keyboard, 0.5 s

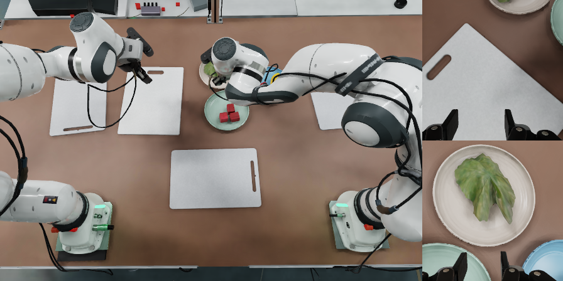R 66 915 637, 10 92 37, 80 -29 52, 41. L -269 841 594, 21 96 19, 64 1 -77, 55. Camera 1038, -1 93 36, 100 1 0

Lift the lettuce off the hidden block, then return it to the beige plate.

R> a14 f19 w12 i2 e5 l3 L> a17 s2 q1
